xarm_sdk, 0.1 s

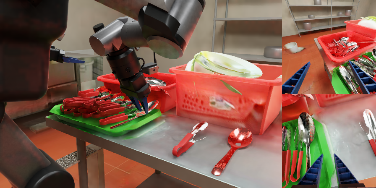R 325 -134 79, 45 1 -89, -5 -100 -4, 29. L 342 318 203, 94 -24 -25, -25 -97 1, 101. Camera -234 -723 352, 66 71 -26, 73 -68 0
right.set_servo_cartesian([324.7, -133.6, 79.1, -177.7, -26.5, -3.8])
right.set_gripper_position(242)
left.set_servo_cartesian([342.3, 318.5, 203.2, 178.2, -75.4, -12.8])
left.set_gripper_position(850)

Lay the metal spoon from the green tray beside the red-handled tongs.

right.set_servo_cartesian([322.5, -117.9, 78.2, -177.4, -26.5, -4.3])
right.set_gripper_position(241)
